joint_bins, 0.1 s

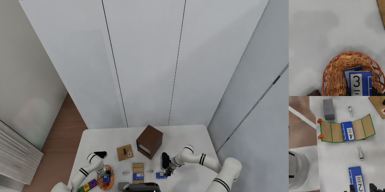R joints 43 65 -134 -103 -91 -64 145, 275 -159 152, 0 32 -95, 100 -8 -3, 32. L joints -28 -90 114 87 129 88 146, 294 278 57, 0 0 -100, 2 -100 0, 42. Camera -48 -35 1271, 69 -1 -72, -4 -100 -3

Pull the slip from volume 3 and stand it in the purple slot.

107 131 139 138 153 133 97 134 127 132 124 134 123 134 126 124
